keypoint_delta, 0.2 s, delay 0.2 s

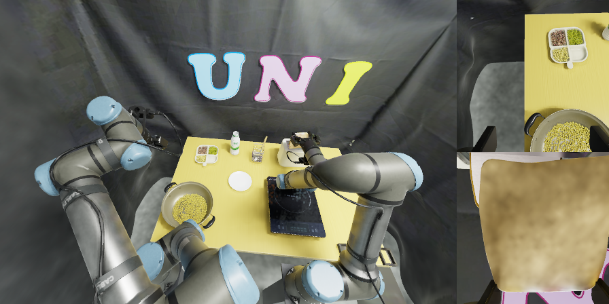R 434 676 780, -6 9 99, -100 6 -6, 86. L -297 542 521, 5 88 47, 99 0 -10, 88. Camera 962, 2 74 68, 100 -2 0

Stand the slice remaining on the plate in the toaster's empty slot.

R508505505497494498516488504
